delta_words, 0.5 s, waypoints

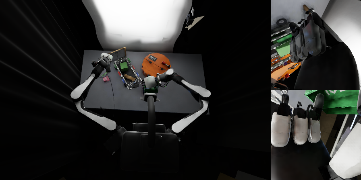R 146 1106 394, 4 96 -28, 99 -1 11, 62, tips 29 119 76, 32 32 83, 25 75 10, 40 75 -2, 55 74 -17. L -222 1070 558, 40 88 -24, -1 26 96, 79, tips 29 -128 72, 32 -22 77, 16 -73 11, 30 -72 -4, 44 -72 -18. Camera 1192, 1 95 31, 100 -2 0

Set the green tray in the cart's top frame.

R left 61 up 74 near 59 tipaway 5 cw 22 tipleft 7 open 16i500500500 L right 0 open 5t500501500i500499500
